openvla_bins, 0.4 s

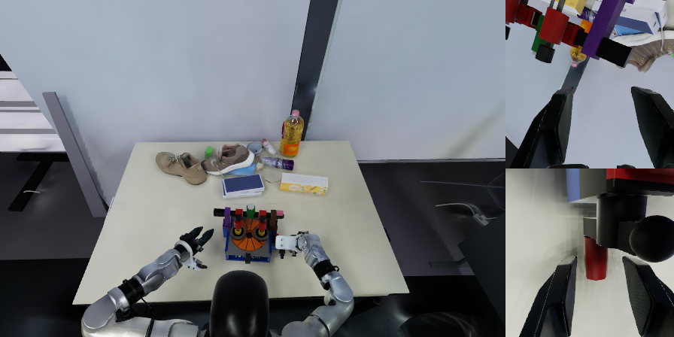R 148 301 1027, -28 31 91, 4 -94 34, 33. L -157 207 861, 51 -38 77, -84 -4 54, 44. Camera 987, 3 -66 -75

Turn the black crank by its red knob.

128 128 128 128 128 128 101 105 133 133 143 148 119 131
